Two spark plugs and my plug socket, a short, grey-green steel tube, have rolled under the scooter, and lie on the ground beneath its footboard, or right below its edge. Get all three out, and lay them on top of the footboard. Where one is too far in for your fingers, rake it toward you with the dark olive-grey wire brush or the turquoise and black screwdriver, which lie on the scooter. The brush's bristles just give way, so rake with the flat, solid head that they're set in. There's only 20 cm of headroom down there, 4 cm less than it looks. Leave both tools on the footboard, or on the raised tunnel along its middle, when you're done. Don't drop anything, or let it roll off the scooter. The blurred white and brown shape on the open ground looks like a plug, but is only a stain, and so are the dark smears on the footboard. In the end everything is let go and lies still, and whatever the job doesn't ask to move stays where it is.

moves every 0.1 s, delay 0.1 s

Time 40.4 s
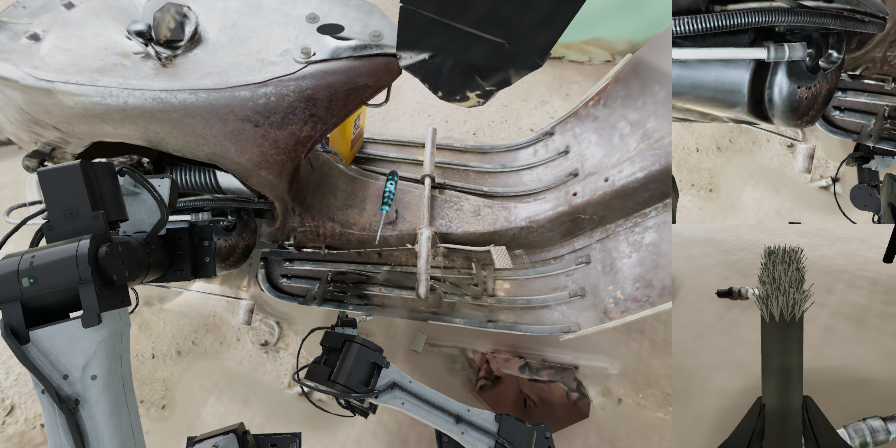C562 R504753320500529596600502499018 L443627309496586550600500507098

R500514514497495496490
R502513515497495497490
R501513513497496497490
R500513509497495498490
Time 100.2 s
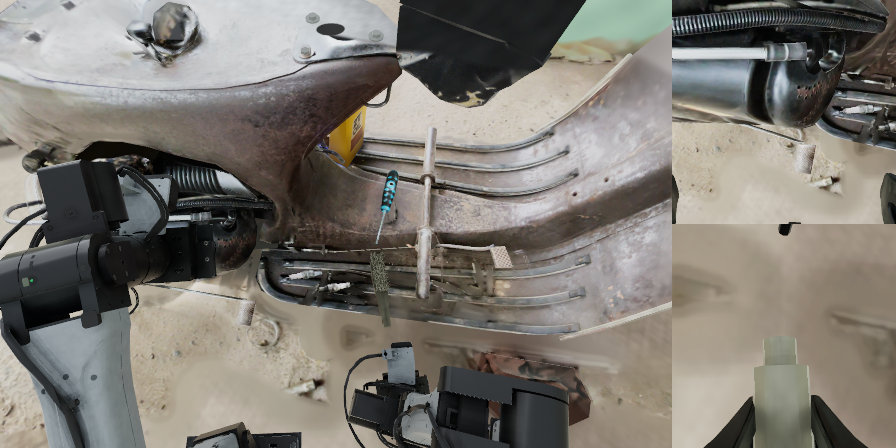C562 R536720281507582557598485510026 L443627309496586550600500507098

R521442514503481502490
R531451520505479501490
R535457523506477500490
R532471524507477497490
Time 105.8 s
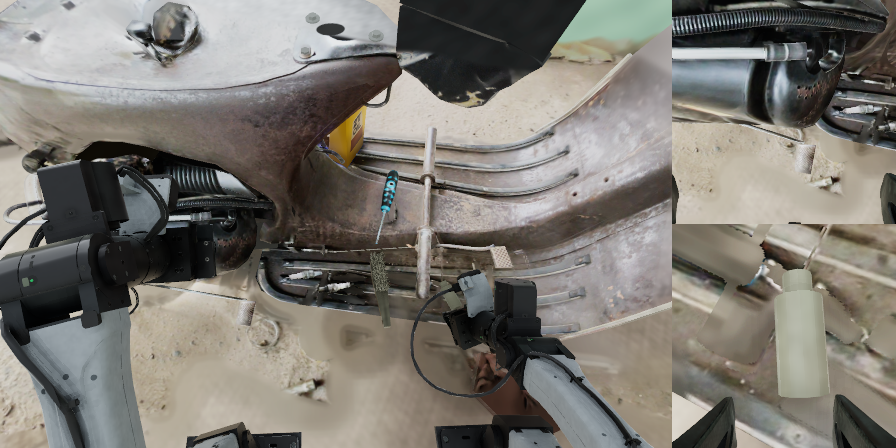C562 R564698304477584550594506533049 L443627309496586550600500507098

R505441482512498499500
R502453495511497500500
R499465508511496500500
R497477511508496501500
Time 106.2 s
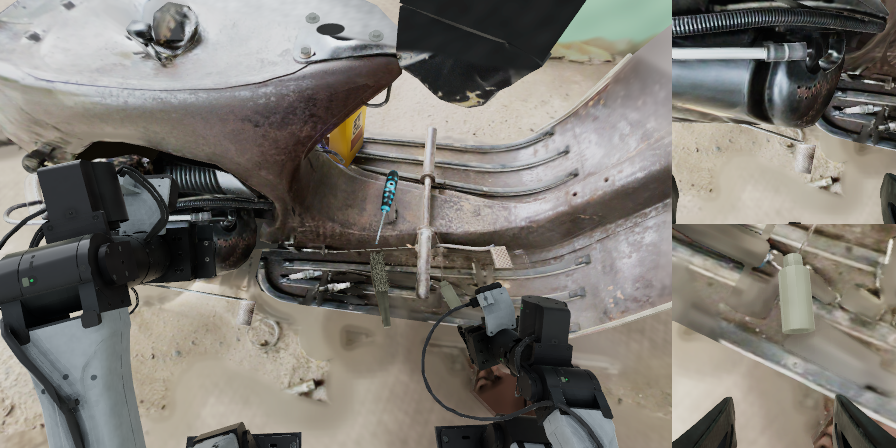C562 R566687297479581555595503532049 L443627309496586550600500507098

R497481509507496501500
R497481510507497501500
R497481510507497501500
R497484508505498501500
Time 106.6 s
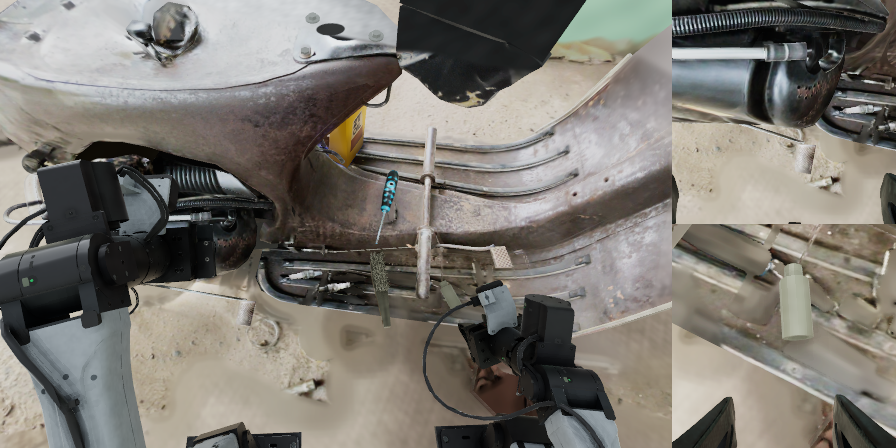C562 R566685298478580556594502534049 L443627309496586550600500507098

R498489506504498501500
R499494503
R500498502
R500498501
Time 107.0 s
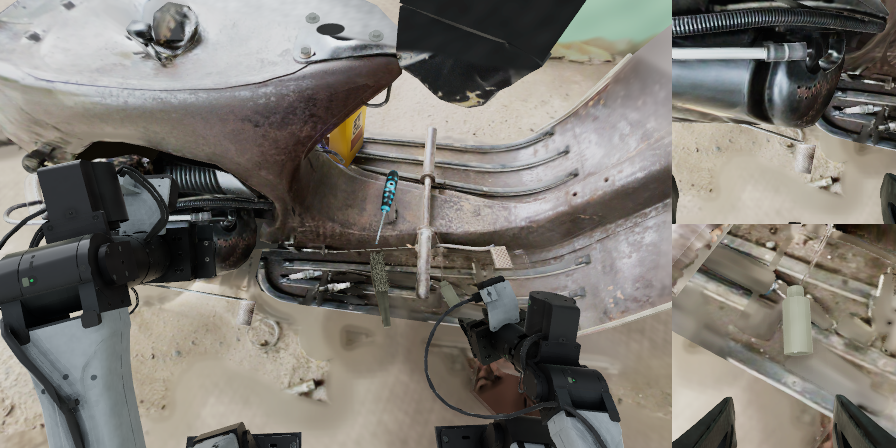C562 R565683299476578558593502536049 L443627309496586550600500507098

hold
hold
hold
hold
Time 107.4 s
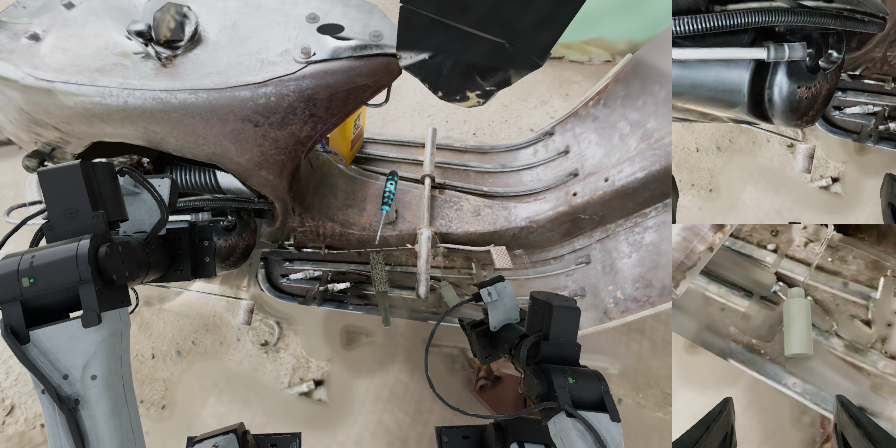C562 R565683299476577558593502536049 L443627309496586550600500507098

hold
hold
hold
hold
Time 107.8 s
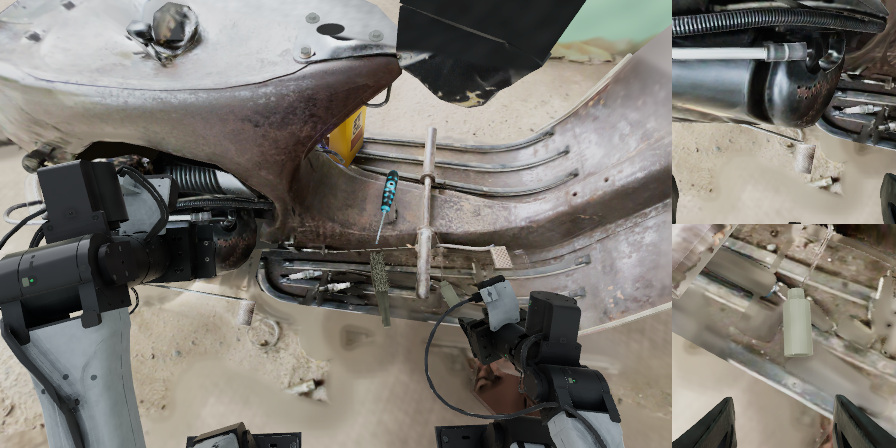C562 R565683299476577559593502536049 L443627309496586550600500507098

hold
hold
hold
hold
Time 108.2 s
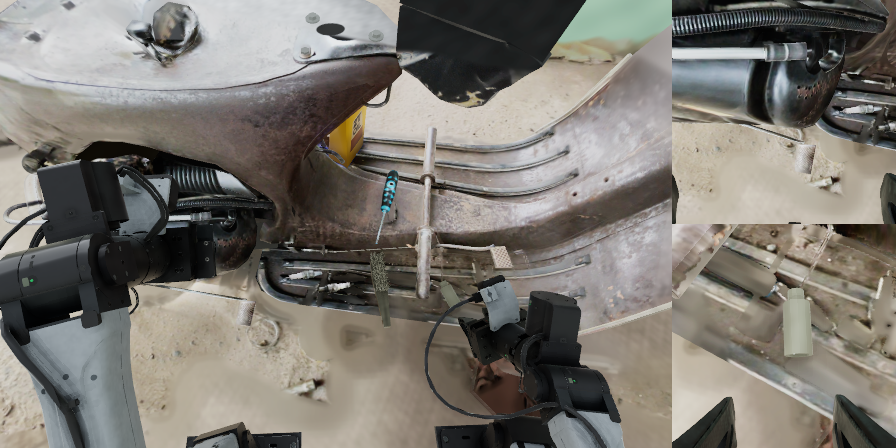C562 R565683299476577559593502536049 L443627309496586550600500507098

done
